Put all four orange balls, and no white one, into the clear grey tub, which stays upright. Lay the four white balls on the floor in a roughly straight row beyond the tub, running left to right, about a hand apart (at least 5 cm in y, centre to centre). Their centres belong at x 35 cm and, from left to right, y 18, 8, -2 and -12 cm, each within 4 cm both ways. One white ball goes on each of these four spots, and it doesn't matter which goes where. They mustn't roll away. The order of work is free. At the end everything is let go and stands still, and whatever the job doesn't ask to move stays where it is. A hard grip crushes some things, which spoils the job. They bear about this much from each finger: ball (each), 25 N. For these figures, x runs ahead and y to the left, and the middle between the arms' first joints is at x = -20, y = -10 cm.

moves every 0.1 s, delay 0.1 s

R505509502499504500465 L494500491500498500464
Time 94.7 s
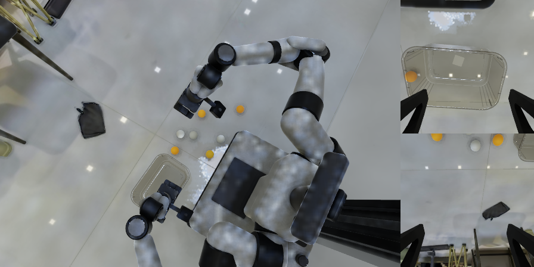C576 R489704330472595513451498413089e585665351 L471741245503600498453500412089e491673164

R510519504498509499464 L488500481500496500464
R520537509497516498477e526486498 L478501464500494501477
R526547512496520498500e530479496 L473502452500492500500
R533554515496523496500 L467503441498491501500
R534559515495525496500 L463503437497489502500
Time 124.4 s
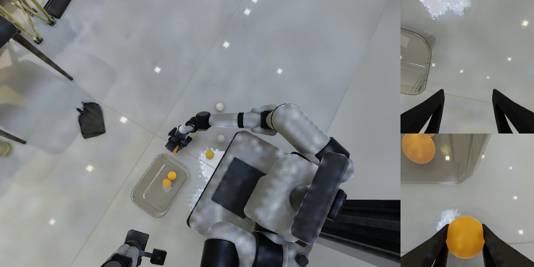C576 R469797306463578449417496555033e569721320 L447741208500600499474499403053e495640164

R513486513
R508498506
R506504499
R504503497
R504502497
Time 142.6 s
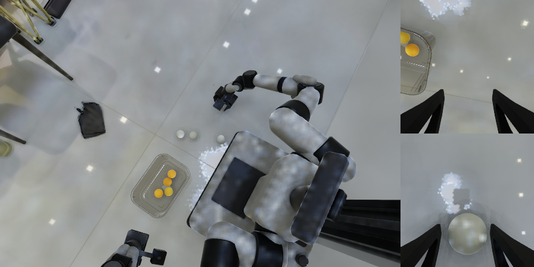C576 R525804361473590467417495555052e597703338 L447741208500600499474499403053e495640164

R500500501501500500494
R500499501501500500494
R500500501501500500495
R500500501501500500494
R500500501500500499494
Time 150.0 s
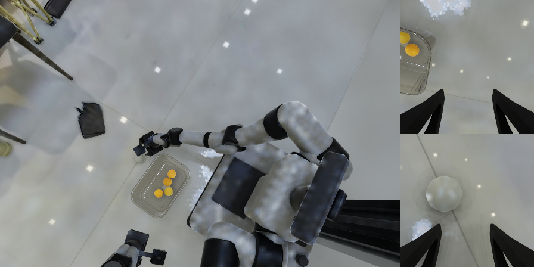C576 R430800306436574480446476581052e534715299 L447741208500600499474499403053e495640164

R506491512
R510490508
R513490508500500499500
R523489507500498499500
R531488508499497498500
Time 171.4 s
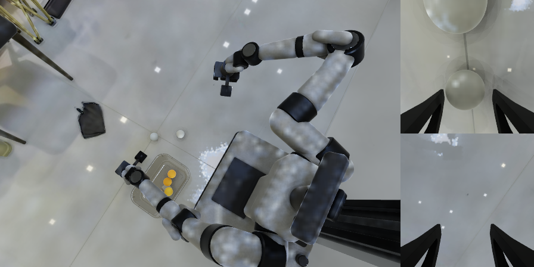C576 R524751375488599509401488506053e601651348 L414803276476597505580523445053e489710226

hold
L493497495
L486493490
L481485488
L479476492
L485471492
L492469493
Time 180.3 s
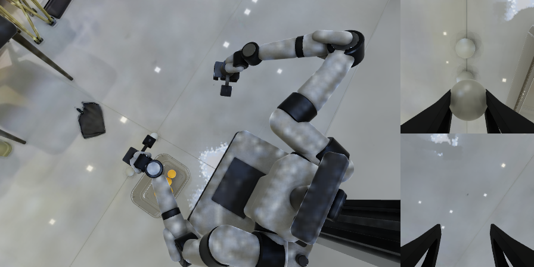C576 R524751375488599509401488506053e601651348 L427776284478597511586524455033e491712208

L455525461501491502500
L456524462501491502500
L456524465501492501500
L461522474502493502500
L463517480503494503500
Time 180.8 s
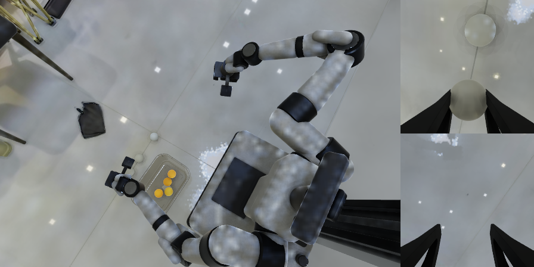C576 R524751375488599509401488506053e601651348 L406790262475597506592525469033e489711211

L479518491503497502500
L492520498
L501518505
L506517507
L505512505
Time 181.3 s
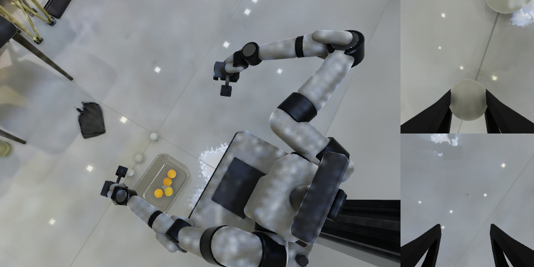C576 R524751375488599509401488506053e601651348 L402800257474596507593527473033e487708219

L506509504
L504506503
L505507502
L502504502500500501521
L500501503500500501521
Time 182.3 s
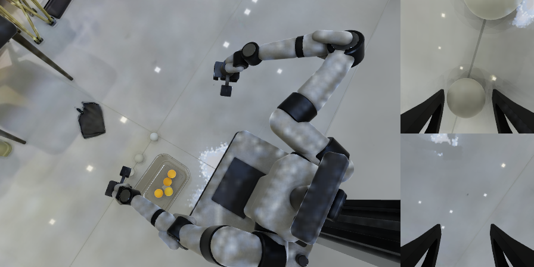C576 R524751375488599509401488506053e601651348 L404804257474596507593527473052e488709221

L499499503
hold
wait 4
L501499509
L501497517501500501500
L501493524
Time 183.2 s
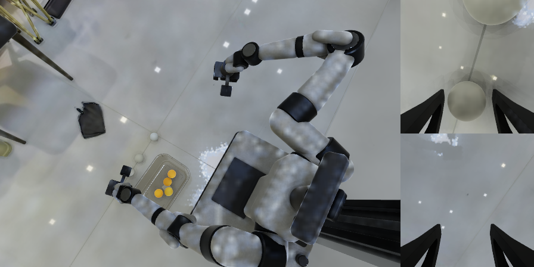C576 R524751375488599509401488506053e601651348 L405804260474596507592527473052e488709222

L499489523501501502500
L497484518500500503500
L498482517501500503500
L499478513
L501480503500499500500
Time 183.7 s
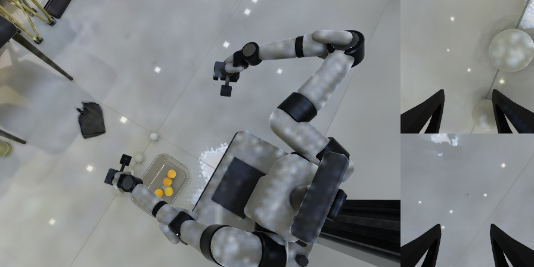C576 R524751375488599509401488506053e601651348 L403795271468594510590533473052e488710222

L498469493
L495458489
L491455481499500500500
L490459477
L494471481
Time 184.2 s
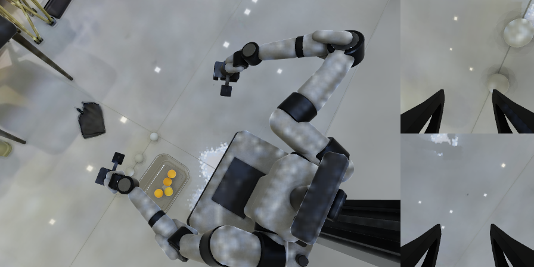C576 R524751375488599509401488506053e601651348 L400775267467594510590535473052e488710211

L497480486
L500490493
L501496497
L502500498
L502500498
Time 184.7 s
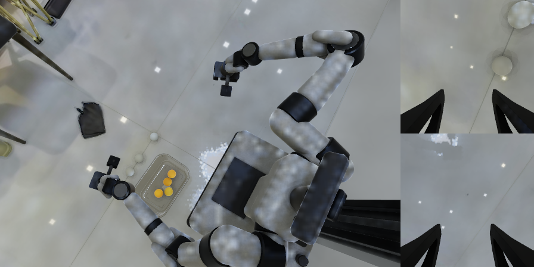C576 R524751375488599509401488506053e601651348 L399770264468594509590534473052e487708206

hold
hold
hold
hold
hold
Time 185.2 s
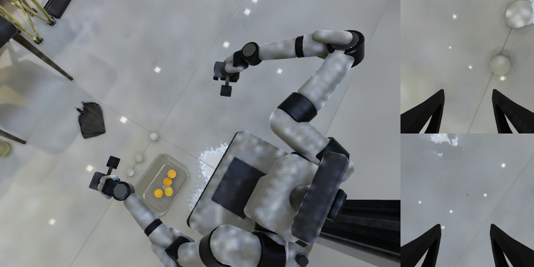C576 R524751375488599509401488506053e601651348 L399770263468594509590533473052e487708206

hold
hold
hold
hold
hold
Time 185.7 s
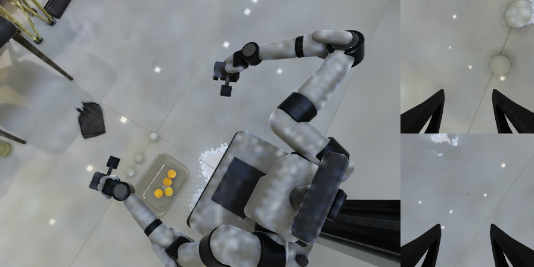C576 R524751375488599509401488506053e601651348 L399770263468594509590533473052e487708206

hold
hold
hold
hold
hold
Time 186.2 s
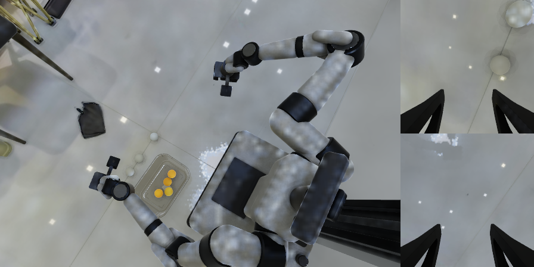C576 R524751375488599509401488506053e601651348 L399770263468594509590533473052e487708206

done
